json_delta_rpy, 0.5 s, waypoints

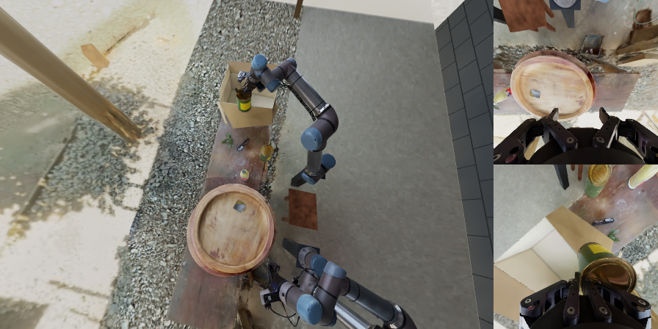R 657 -670 403, 20 -16 -97, 64 77 0, 6. L 371 408 417, 49 0 -87, 1 100 0, 87. Camera 508 144 1384, 6 -28 -96, -98 -20 0

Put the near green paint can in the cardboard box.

{"right": {"position": {"x": 31.6, "y": -156.5, "z": -53.1}, "rotation": {"roll": -0.1, "pitch": 0.1, "yaw": -11.6}, "grip": 0.00}, "left": {"position": {"x": 0.0, "y": 0.0, "z": 0.1}}}
